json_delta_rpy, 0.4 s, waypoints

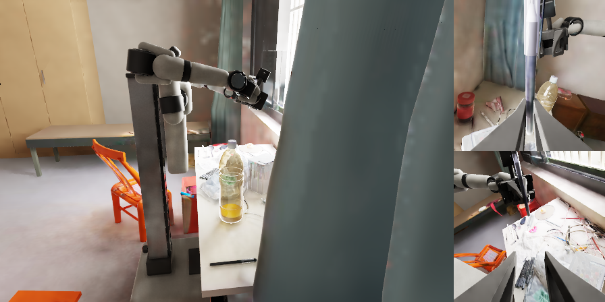R 300 -166 431, 19 94 -29, 86 -30 -40, 31. L 336 14 402, 1 -100 5, -97 0 26, 7. Camera 46 -1248 614, 13 93 -34, 99 -14 0

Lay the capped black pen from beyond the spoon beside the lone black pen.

{"right": {"position": {"x": 41.1, "y": 127.3, "z": 6.7}, "rotation": {"roll": 13.7, "pitch": -12.0, "yaw": 10.8}, "grip": 0.35}, "left": {"position": {"x": 0.0, "y": 0.2, "z": -0.1}, "rotation": {"roll": 0.1, "pitch": 0.0, "yaw": 0.0}, "grip": 0.00}}
